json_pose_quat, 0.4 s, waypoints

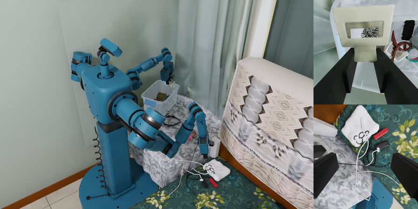R 385 -418 169, 25 -1 -97, -66 -73 -16, 72. L 665 297 213, 21 10 -97, -88 -41 -23, 23. Camera -543 -1209 1314, 48 67 -56, 81 -59 0
{"right": {"position": [0.385, -0.418, 0.169], "rotation": [0.042, -0.924, 0.362, -0.118], "gripper": 0.072}, "left": {"position": [0.665, 0.297, 0.213], "rotation": [0.098, -0.837, 0.534, -0.061], "gripper": 0.023}}

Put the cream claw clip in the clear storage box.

{"right": {"rotation": [0.042, -0.924, 0.362, -0.119]}, "left": {"position": [0.665, 0.298, 0.119], "rotation": [0.099, -0.838, 0.533, -0.058], "gripper": 0.000}}
